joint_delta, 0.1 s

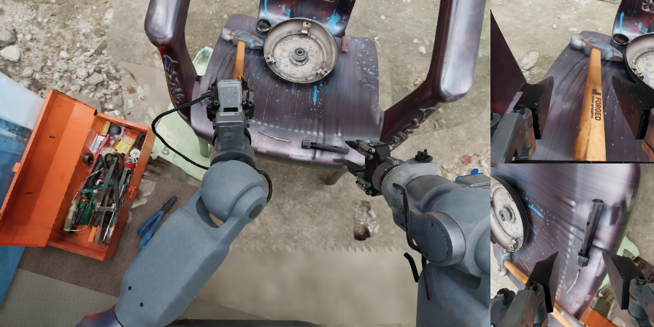R joints -65 73 31 124 114 3 87, 436 -215 114, 50 17 -85, -85 -9 -51, 40. L joints 51 -85 7 -93 -33 30 -50, 600 28 95, 87 5 -49, 6 -100 0, 52. Camera 300 2 709, 19 -1 -98, 0 -100 1

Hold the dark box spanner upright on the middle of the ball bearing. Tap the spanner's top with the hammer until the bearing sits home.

R571363424442635652503499 L428489524557460562477499
